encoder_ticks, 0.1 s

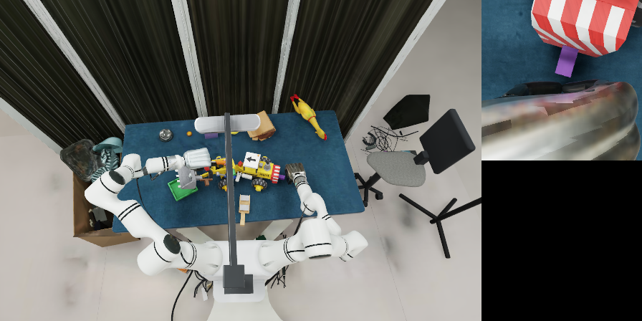R joints 1 -109 63 -100 -10 33 234, 400 -261 32, -3 33 -94, 100 -1 -3, 0, tips -3 96 109, -19 100 141, -18 82 83, -33 77 73, -53 77 67. L joints -64 -58 4 -77 128 64 -23, 398 127 227, 4 -22 -98, 21 -95 22, 29, tips -4 92 137, 14 118 159, 19 77 104, 39 77 99, 54 76 80. Camera -154 7 1356, 45 -3 -89, -6 -100 0
2057,807,2764,911,1934,2426,4706,0,-3,96,109,-19,100,141,-18,82,83,-33,77,73,-53,77,67,1317,1393,2093,1176,3505,2774,1785,29,-4,92,137,14,118,159,19,77,104,39,77,99,54,76,80

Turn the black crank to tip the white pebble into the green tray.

2059,803,2763,909,1932,2433,4706,0,-3,96,109,-19,100,141,-18,82,83,-33,77,73,-53,77,67,1321,1377,2092,1183,3503,2772,1795,37,-5,93,137,14,117,159,19,77,104,39,77,99,54,76,80
